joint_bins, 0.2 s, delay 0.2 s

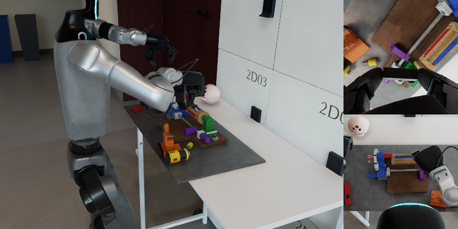R joints -54 -49 71 -28 -35 53 18, 313 -44 133, 13 6 -99, 75 65 14, 46, tips -17 57 129, -18 113 126, -50 44 59. L joints -55 87 -60 -32 0 45 -3, 321 213 199, 16 -4 -99, 95 -25 17, 50, tips 13 53 125, 14 112 132, 46 41 54. Camera -90 -920 514, 34 85 -40, 93 -37 1

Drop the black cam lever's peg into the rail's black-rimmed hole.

134 124 115 134 143 117 124 0 128 128 128 128 128 128 128 128 128 128 128 128 128 128 128 128 150 128 128 128 128 128 128 128 128 128
